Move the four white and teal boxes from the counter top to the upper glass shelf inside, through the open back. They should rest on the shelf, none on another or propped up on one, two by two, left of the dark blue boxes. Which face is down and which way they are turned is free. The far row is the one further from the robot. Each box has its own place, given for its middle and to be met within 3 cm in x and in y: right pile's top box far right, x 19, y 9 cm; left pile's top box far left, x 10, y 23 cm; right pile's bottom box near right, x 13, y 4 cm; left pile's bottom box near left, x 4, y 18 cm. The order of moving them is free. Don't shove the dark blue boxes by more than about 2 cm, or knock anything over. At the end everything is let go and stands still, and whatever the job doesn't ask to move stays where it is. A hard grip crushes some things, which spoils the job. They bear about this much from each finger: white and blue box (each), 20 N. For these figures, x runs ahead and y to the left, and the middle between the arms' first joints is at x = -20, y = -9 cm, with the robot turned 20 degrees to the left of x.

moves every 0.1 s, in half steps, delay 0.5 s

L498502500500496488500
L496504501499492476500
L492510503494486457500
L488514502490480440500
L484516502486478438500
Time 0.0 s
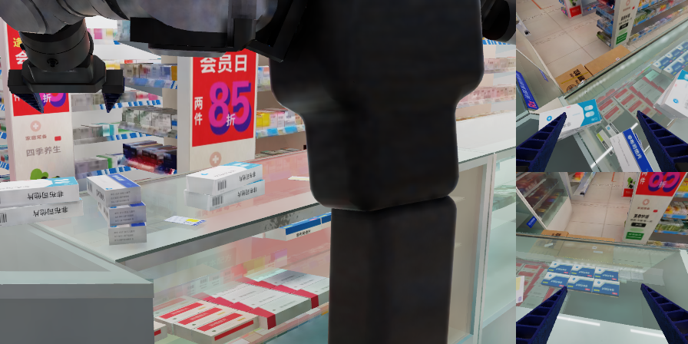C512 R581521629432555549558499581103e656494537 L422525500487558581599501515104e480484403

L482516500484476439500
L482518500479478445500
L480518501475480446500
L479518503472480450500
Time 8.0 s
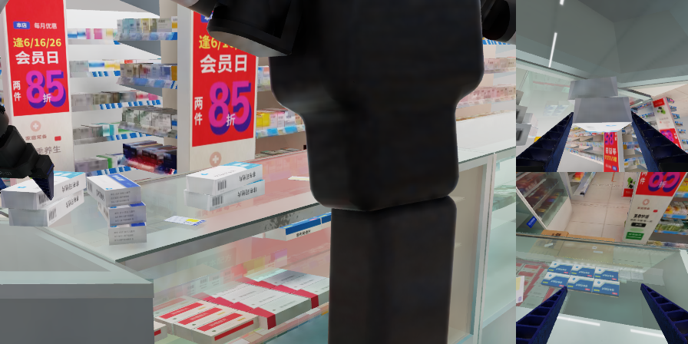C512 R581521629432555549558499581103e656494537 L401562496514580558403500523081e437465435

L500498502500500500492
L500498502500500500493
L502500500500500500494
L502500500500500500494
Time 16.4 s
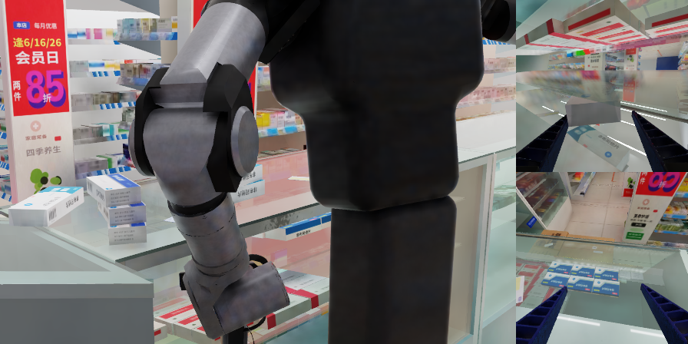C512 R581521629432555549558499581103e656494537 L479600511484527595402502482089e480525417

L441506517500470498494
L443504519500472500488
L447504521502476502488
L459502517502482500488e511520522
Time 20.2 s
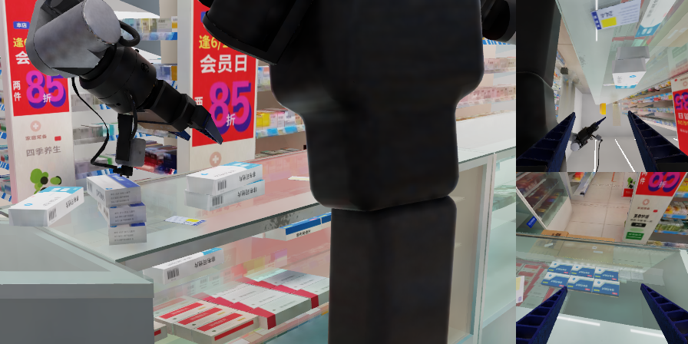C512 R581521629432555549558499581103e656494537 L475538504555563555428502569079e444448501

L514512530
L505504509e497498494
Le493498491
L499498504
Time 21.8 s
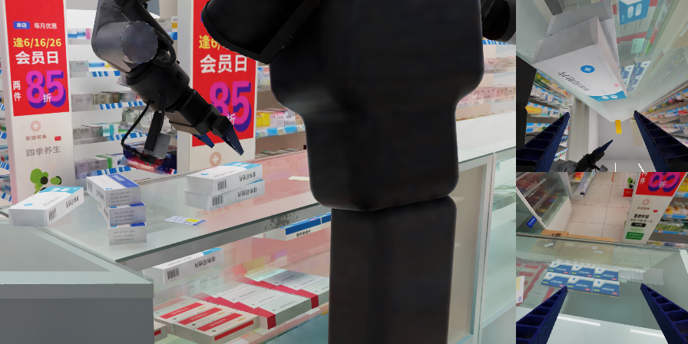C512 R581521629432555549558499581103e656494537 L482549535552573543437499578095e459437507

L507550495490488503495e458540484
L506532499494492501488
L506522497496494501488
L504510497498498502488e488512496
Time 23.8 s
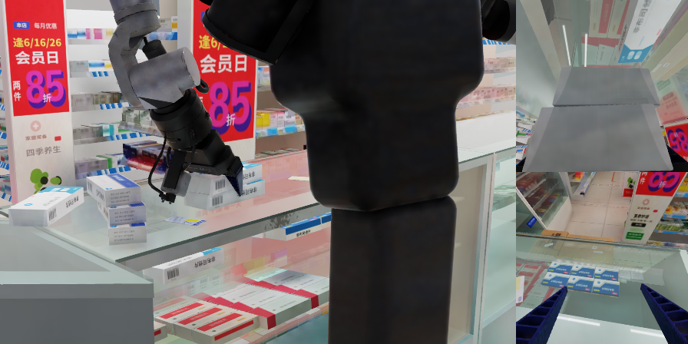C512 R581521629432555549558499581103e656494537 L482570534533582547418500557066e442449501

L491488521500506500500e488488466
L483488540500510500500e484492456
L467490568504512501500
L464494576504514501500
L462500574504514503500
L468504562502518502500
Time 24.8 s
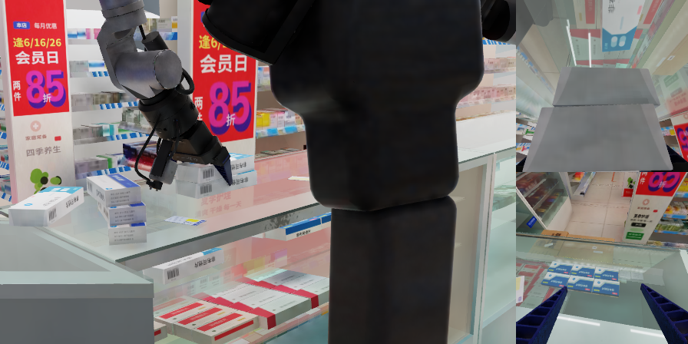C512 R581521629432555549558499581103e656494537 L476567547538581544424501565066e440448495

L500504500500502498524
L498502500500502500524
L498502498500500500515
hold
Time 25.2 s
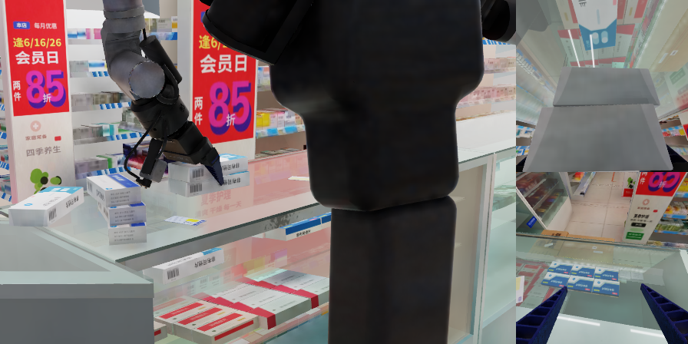C512 R581521629432555549558499581103e656494537 L473569554540582541428500570066e443450503

hold
hold
hold
L495492493
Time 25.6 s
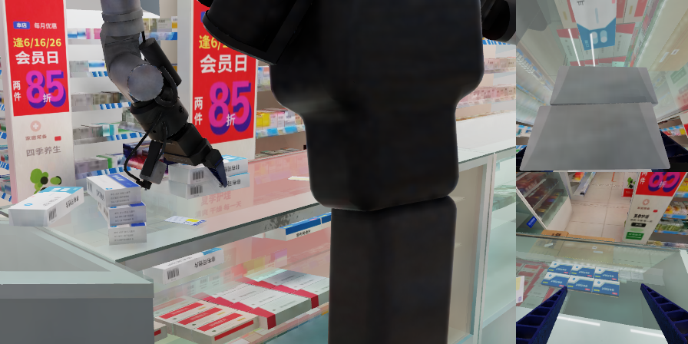C512 R581521629432555549558499581103e656494537 L473569555541582541429500570088e442451503

L489482489502500498500
L479468479507500495500e491482462
L470458470509500493500
L459470462509498491496
L455486458509498491500
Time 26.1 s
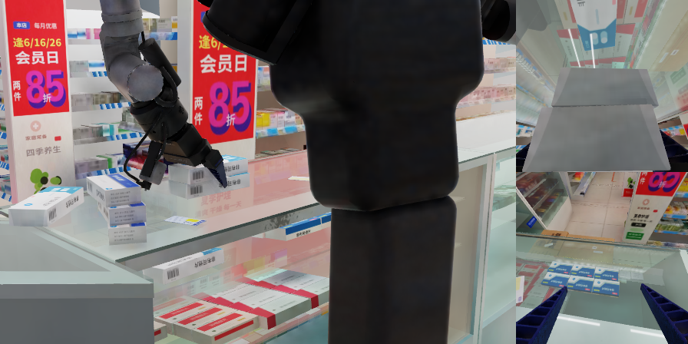C512 R581521629432555549558499581103e656494537 L473569554541581541429501570089e442450502

L460500467507498493488
L471502476507498495488
L483502488504500499488
L493502495500500500488
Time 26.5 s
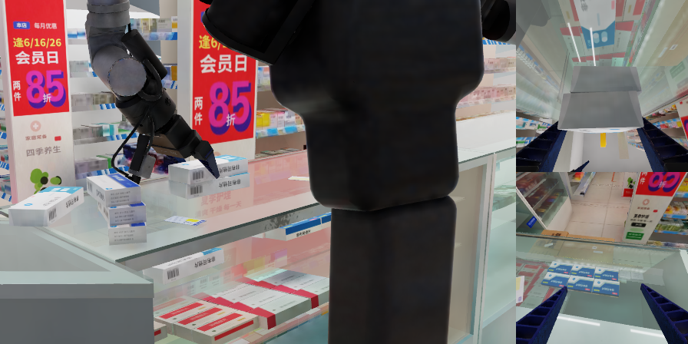C512 R581521629432555549558499581103e656494537 L468563549545577545429500571088e440448495

L498500500500500500488
L498500500500500500488
L498500500500500500489
L498500500500500502492
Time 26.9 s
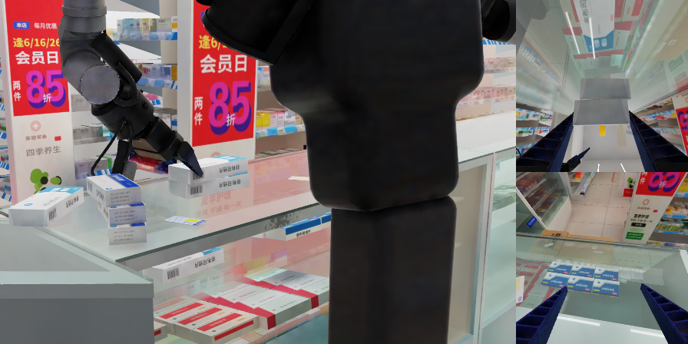C512 R581521629432555549558499581103e656494537 L462562543548573549429500570074e436450489

L498502500500500500492
L500500500500500500494
L500500500500500500504
hold
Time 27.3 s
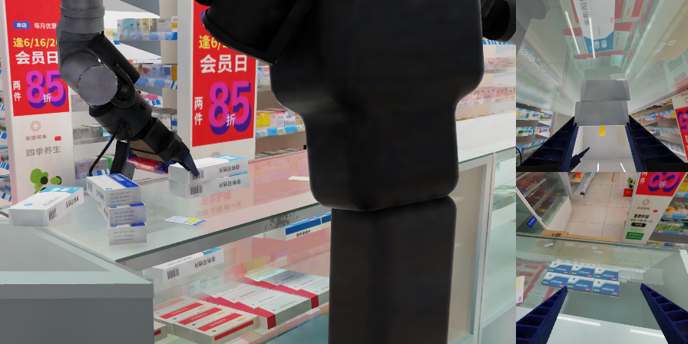C512 R581521629432555549558499581103e656494537 L462562543548572549429500570061e436450489

hold
hold
L500482498
L499464496
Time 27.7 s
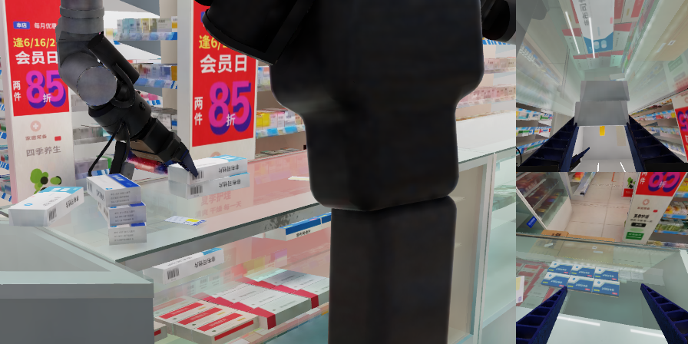C512 R581521629432555549558499581103e656494537 L462562543548572549429500570061e436450489

L497430475
L496408451500500502500
L495422417500496502500
L496446389500494502500
L505476372500488498500
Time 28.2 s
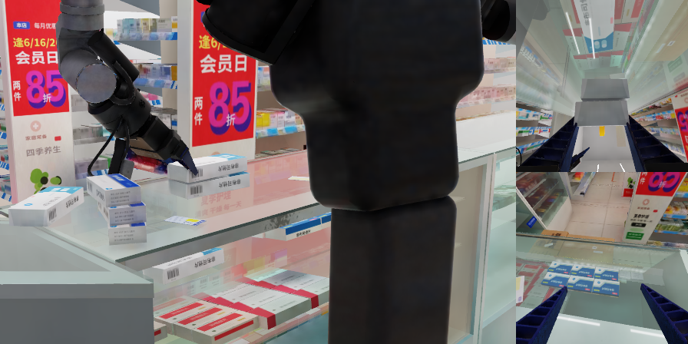C512 R581521629432555549558499581103e656494537 L461560542548573549428500570061e438447487

L511494368502486498500
L523510368503484496500e497504463
L531518371501484496500e484516470
L545530373499482496500
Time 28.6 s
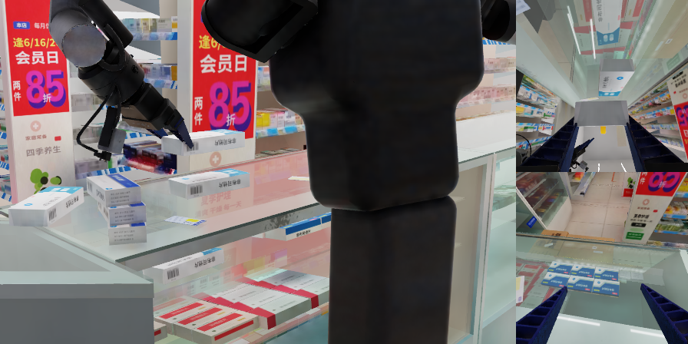C512 R581521629432555549558499581103e656494537 L461545529547573549428500569061e445435479

L552534378501482496500
L561544385499482496500
L563552389498482500500
L568562398496478499500e464594417
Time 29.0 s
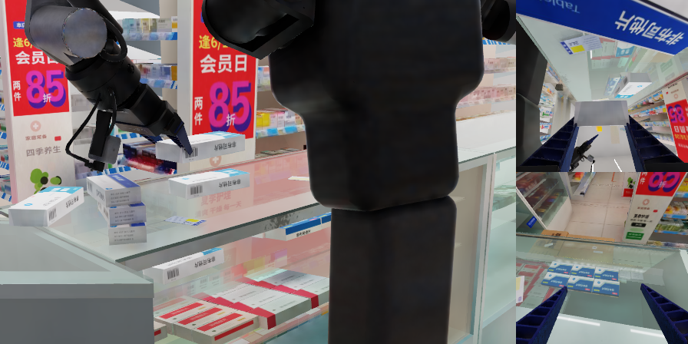C512 R581521629432555549558499581103e656494537 L464545502543572554423499564061e447433468

L571568402494476499500e475608410
L574580413494470499500
L571590422492466501500
L555598449492454501500
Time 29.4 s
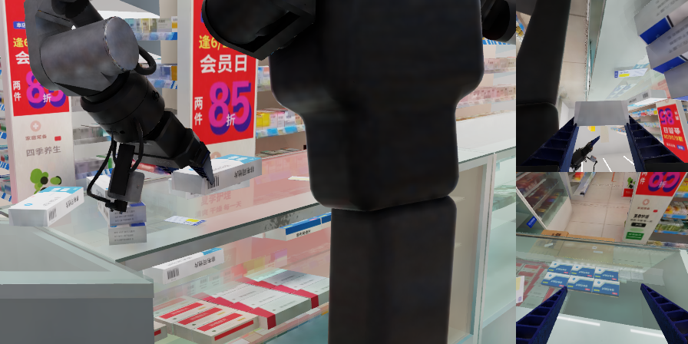C512 R581521629432555549558499581103e656494537 L475553478538571559416499555061e441443455

L536604470494444501500
L507590509494436499500
L479576536494432499500
L453554566496430499500
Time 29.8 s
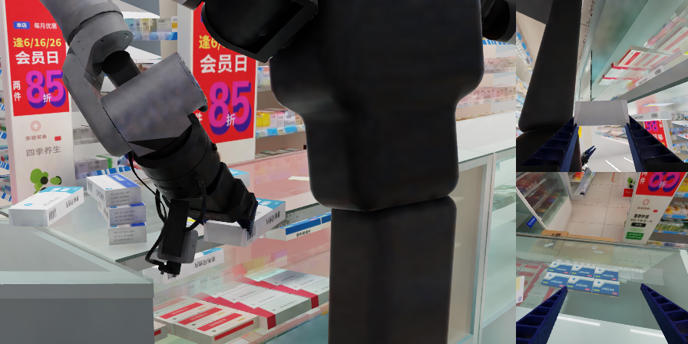C512 R581521629432555549558499581103e656494537 L489568460525573563408499538061e438466435

L443542581496430499500e548544474
L434532592498436498500e543542481
L431528594498442498500
L439522585500458500500
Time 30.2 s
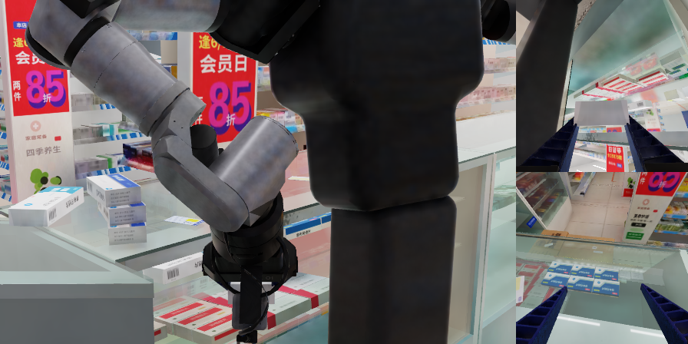C512 R581521629432555549558499581103e656494537 L494588456498577564400501496061e449490418

L448518574502470498500
L462514545502482500500
L473506535502490502500e512518502
L488504513e511506495
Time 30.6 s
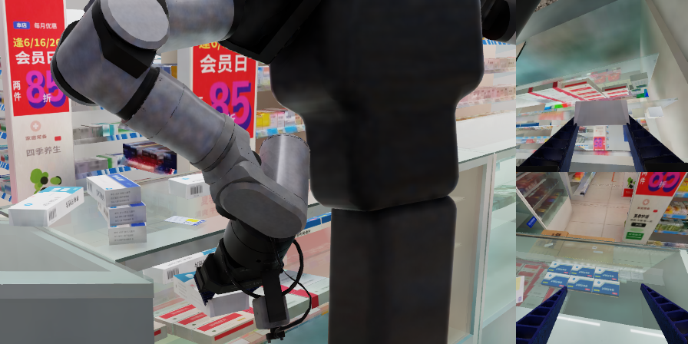C512 R581521629432555549558499581103e656494537 L484597469473580554411500455061e457499414

L495500505
hold
hold
hold
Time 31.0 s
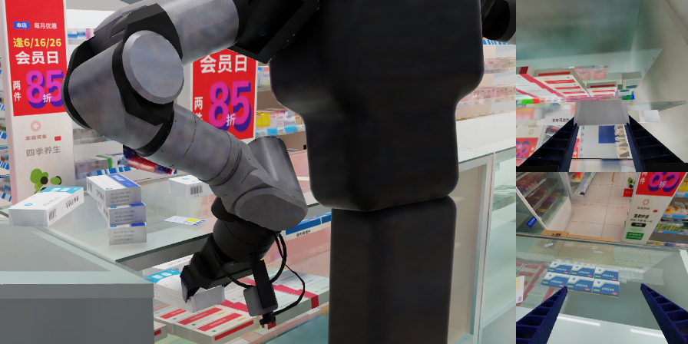C512 R581521629432555549558499581103e656494537 L473601484462580546424501435060e460509416

hold
L498502498500500500515
L498502498500500500516
L498500498506500503511
L498496500511500508500
L502500498518500516500
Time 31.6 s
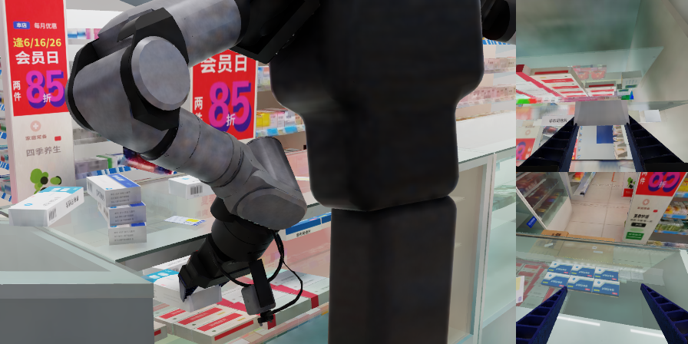C512 R581521629432555549558499581103e656494537 L472602485461580545425500434060e461510415

L500500498525498525500
L501502492532500530500
L501500494538500535500e583546495
L501504492532500534500e587548501
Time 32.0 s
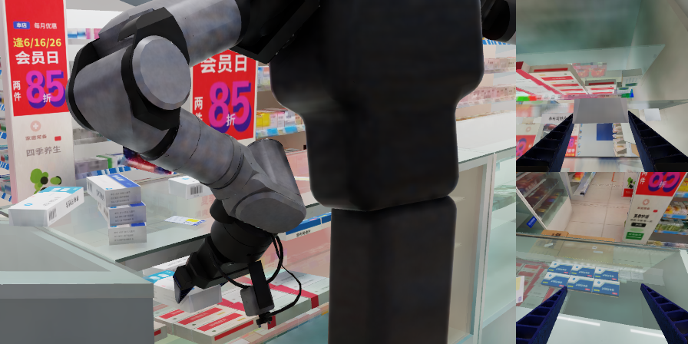C512 R581521629432555549558499581103e656494537 L471601485459578548425501434075e462510415

L497506490528500530500
L495504493519500521494
L498504500512502514494e543520508
L502500502505502507488e533504498
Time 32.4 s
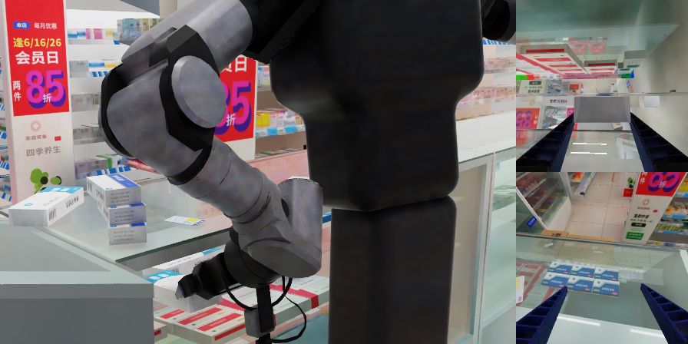C512 R581521629432555549558499581103e656494537 L471600486448560560426502433075e471516414

L497504494497498504488
L498502498500500500488
L500502498500500500490
L500500498500500500492
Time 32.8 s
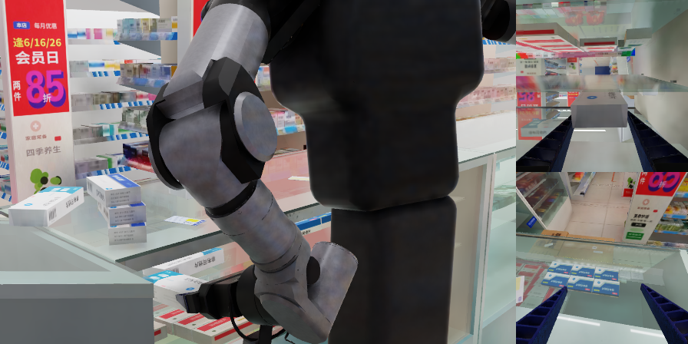C512 R581521629432555549558499581103e656494537 L471599486438532571425502434072e485525416

L502500500500500500494
L502500500500500500494
L508498497500500500504
L515496494500502500500
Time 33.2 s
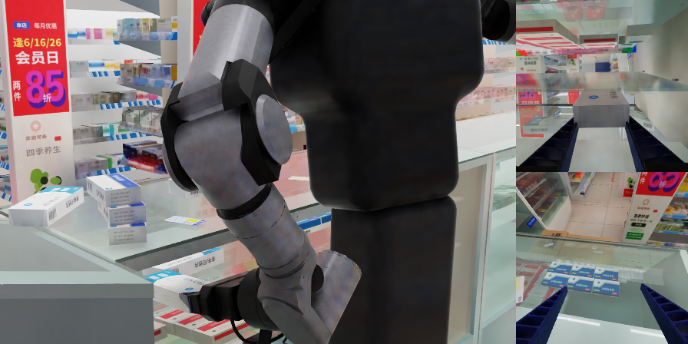C512 R581521629432555549558499581103e656494537 L471600486437530571425501434061e488526416

L531492498500506498500
L542490501500506498500e538486487
L552492521502508498500e549490492
L550496537500508500500
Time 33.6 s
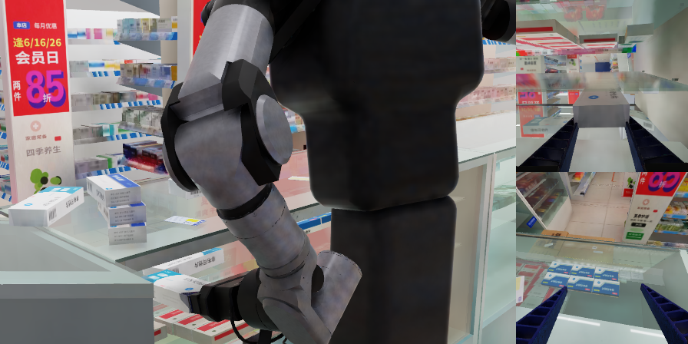C512 R581521629432555549558499581103e656494537 L471599485437530571425500434060e489525415

L545500554500510500500
L544500566502508498500
L529498558504506499500
L514498544e517510508
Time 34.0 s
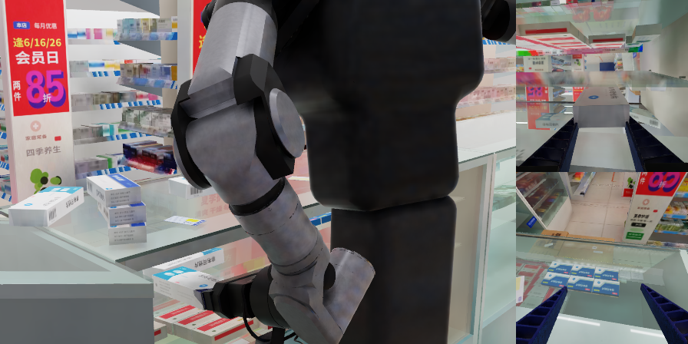C512 R581521629432555549558499581103e656494537 L478598486440531574422502437060e492525415

L498500528e512504504
L487500519
L479500519
L477500525
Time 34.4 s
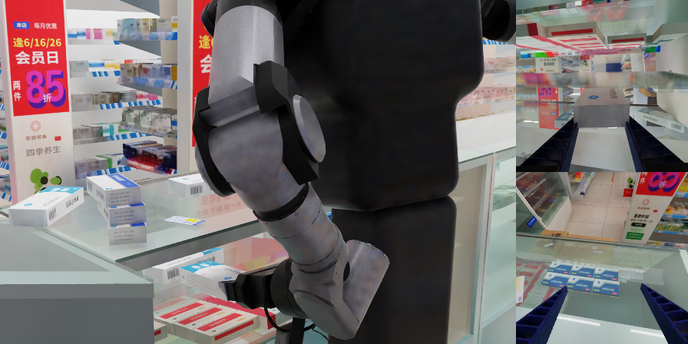C512 R581521629432555549558499581103e656494537 L486599495445531577419501441060e497526416

L470502532
L465504538
L460502543502496502500
L460502543
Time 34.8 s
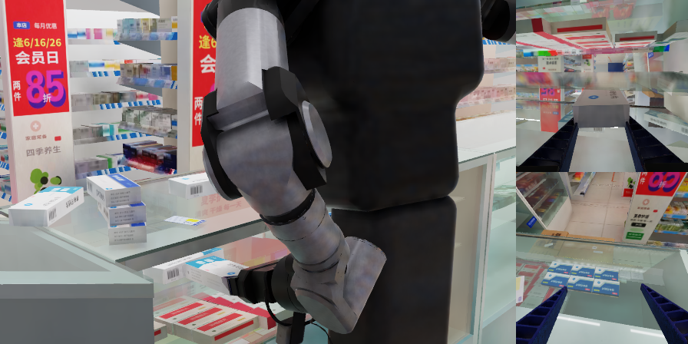C512 R581521629432555549558499581103e656494537 L487599502446531578418503443060e499528418

L462500545502496500500
L462500543
L464500542502496500500
L467502538
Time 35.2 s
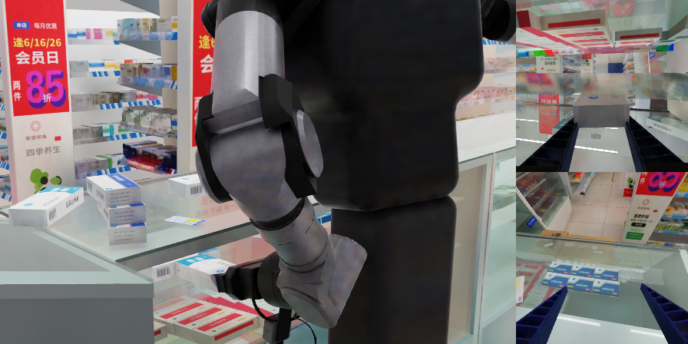C512 R581521629432555549558499581103e656494537 L481600508446531578418502442060e497530419

L476500529
L483498520500498502500
L493496507e510502501
L500494498
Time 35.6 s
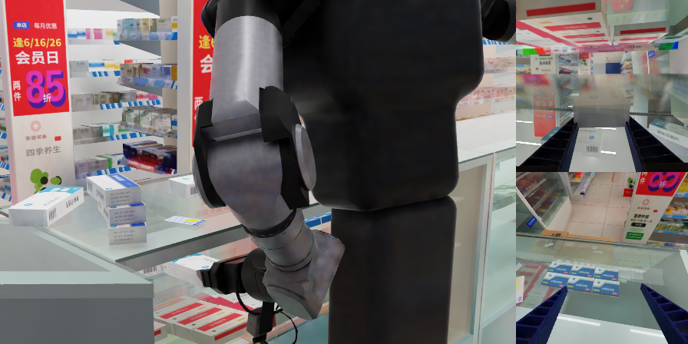C512 R581521629432555549558499581103e656494537 L475601516444531577420502441060e496533422

L516494482502506500500
L530492474504512501500
L551494466504524499500
L567492468504534499500
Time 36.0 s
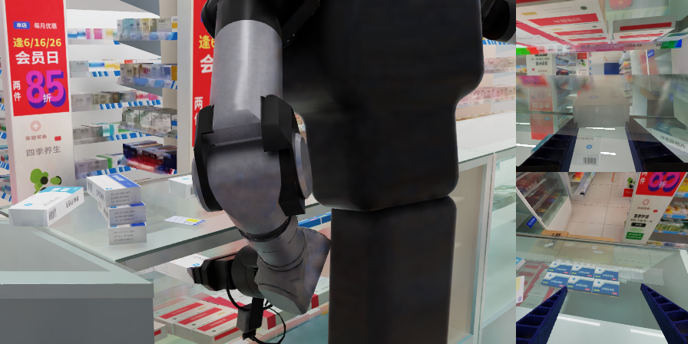C512 R581521629432555549558499581103e656494537 L470602521443531576421501439060e495535424

L574496488504540499500
L578496508506542499500
L576496536506544497500
L576498550504544497500
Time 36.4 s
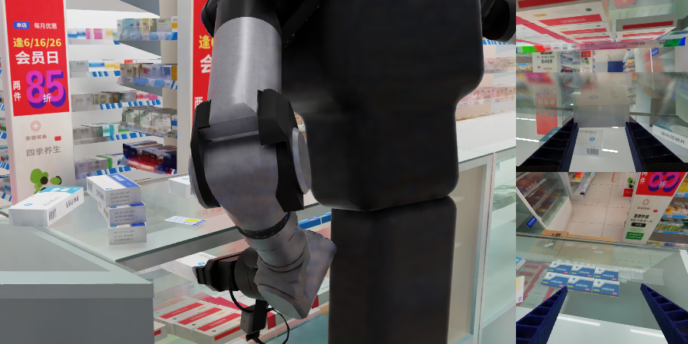C512 R581521629432555549558499581103e656494537 L473601519445529579418502442060e495534423

L571494560504540497500
L569494559503538496500
L557496560502530498500
L547498561502522498500
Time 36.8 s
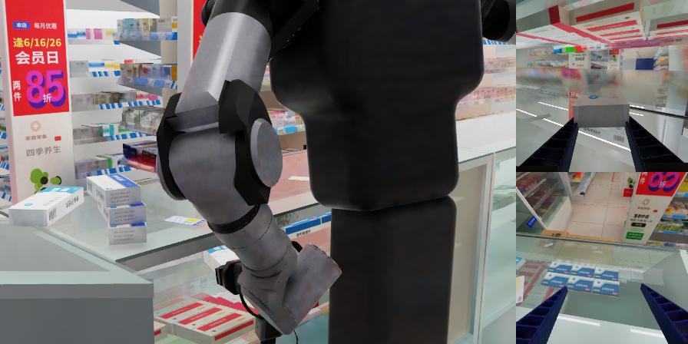C512 R581521629432555549558499581103e656494537 L490600517473527592405506470061e485531421

L539500558500514498500
L531500553500510498500
L519500537500506500500
L511500526
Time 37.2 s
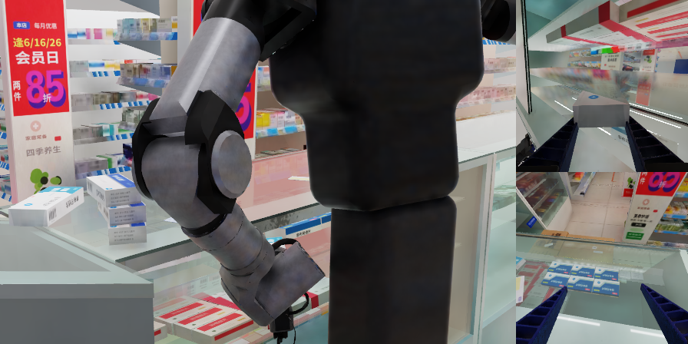C512 R581521629432555549558499581103e656494537 L504600528500526597400508498061e477535427

L502500512500502500529
L499502506500502500529
L492500499501496504519
L490496497501492508500
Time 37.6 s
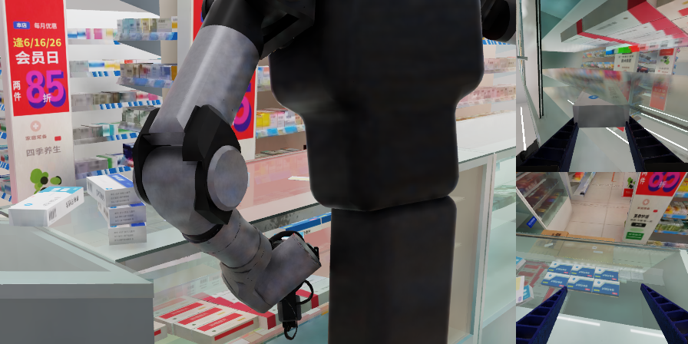C512 R581521629432555549558499581103e656494537 L512601539510526596401510508060e476539433

L476496499500486512500
L462496501502480512500
L451498506503476506500
L444504509500476502500
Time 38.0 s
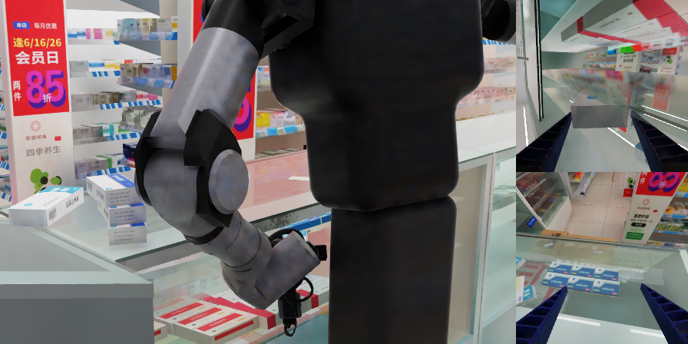C512 R581521629432555549558499581103e656494537 L512601541511526596401508509087e476540434

L442506513500476500495
L444504515500476500495
L447506517500478500488
L449506518500480500489
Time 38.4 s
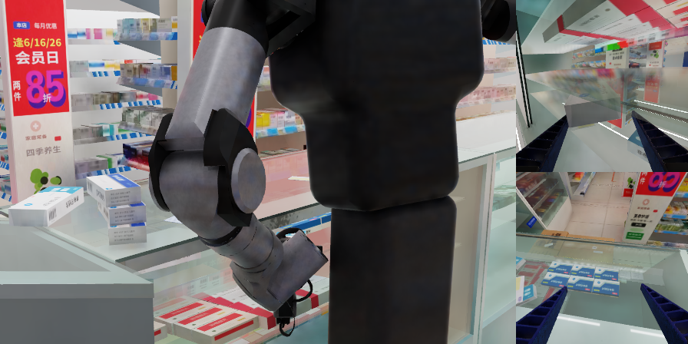C512 R581521629432555549558499581103e656494537 L507600541498525597400501498089e482540432

L462506513500486502489
L475504509500490502494
L487502504
L496498503
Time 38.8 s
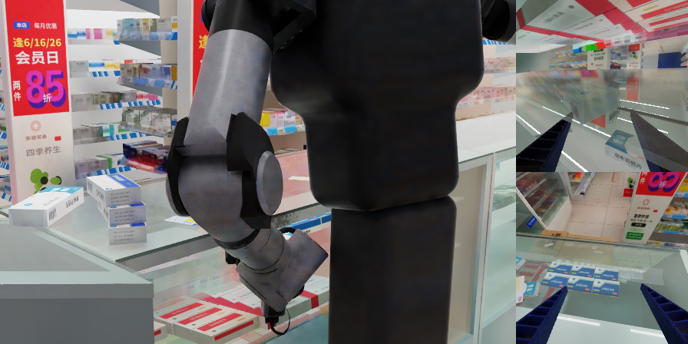C512 R581521629432555549558499581103e656494537 L496601544482525595402501481083e487541432

hold
hold
hold
L504498484
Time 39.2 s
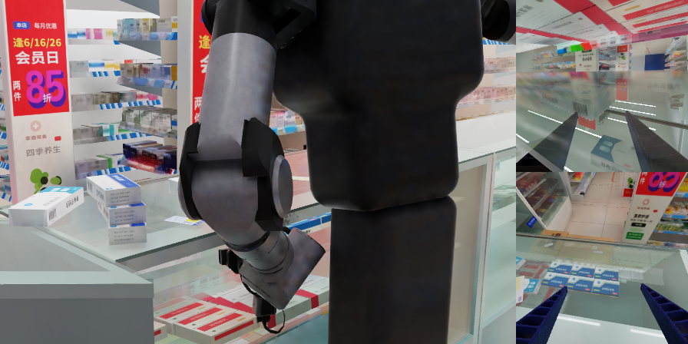C512 R581521629432555549558499581103e656494537 L489602546474525593404500473070e490543434

L508496469
L519494428496504497500
L525490398492504497500
L529490373486506496500
L531484369485508494500
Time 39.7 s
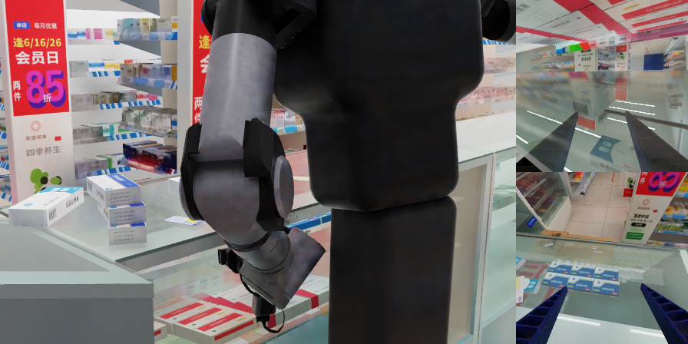C512 R581521629432555549558499581103e656494537 L489602546473525593404500472070e490542433

L526478362482512496494
L524472364480514495494
L517458367476520495500
L514442375474526495500
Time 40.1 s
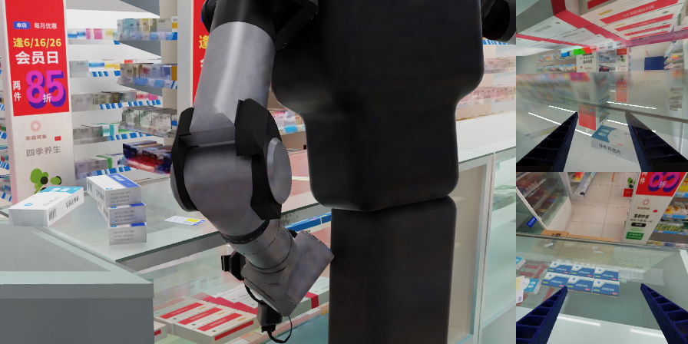C512 R581521629432555549558499581103e656494537 L492601530475529592403500474070e488535424

L500420389476534497500
L493406402476538497500
L469394431480542501505
L452388451482548502505
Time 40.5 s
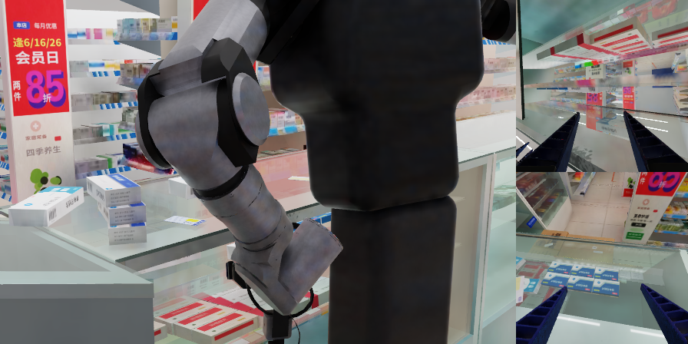C512 R581521629432555549558499581103e656494537 L497596502484542589401499483065e479515412

L429392487483550504507
L418400511485548504505
L415414545490544503506
L413428563489542505500
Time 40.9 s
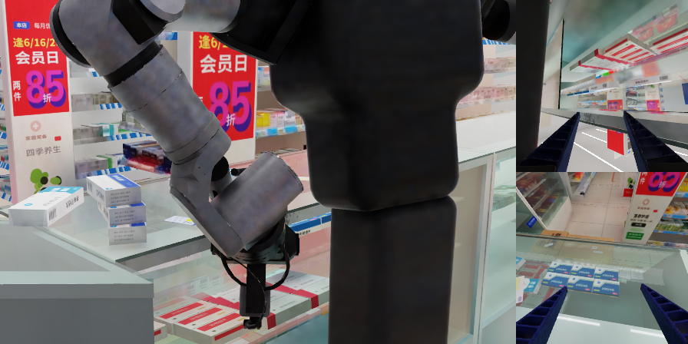C512 R581521629432555549558499581103e656494537 L496580479507558581400500508065e457486415

L426442591491536507500e548424706
L436454607491532509500
L457468626493526507500
L470480635495522507500e591438578
